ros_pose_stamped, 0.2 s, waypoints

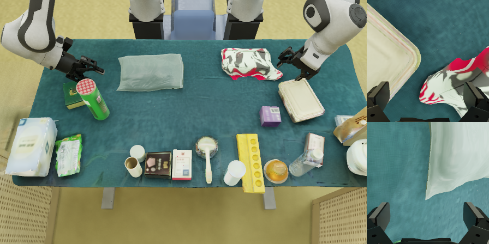R 466 -413 87, -1 71 -71, -3 70 71, 79. L 459 350 110, -13 -23 -96, -52 -81 27, 80. Camera 1098 -63 943, -45 0 -89, 0 100 0
right_pose: {position: {x: 0.4659, y: -0.4127, z: 0.0867}, orientation: {x: -0.015, y: 0.923, z: 0.384, w: 0.002}}
right_gripper: {position: 0.0789}
left_pose: {position: {x: 0.4591, y: 0.3503, z: 0.1099}, orientation: {x: 0.951, y: -0.279, z: -0.031, w: 0.131}}
left_gripper: {position: 0.0800}

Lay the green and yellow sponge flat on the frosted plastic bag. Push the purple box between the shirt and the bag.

right_pose: {position: {x: 0.4791, y: -0.4515, z: 0.0905}, orientation: {x: -0.077, y: 0.973, z: 0.218, w: -0.011}}
right_gripper: {position: 0.0845}
left_pose: {position: {x: 0.5074, y: 0.3299, z: 0.1128}, orientation: {x: 0.898, y: -0.430, z: -0.036, w: 0.087}}
left_gripper: {position: 0.0847}
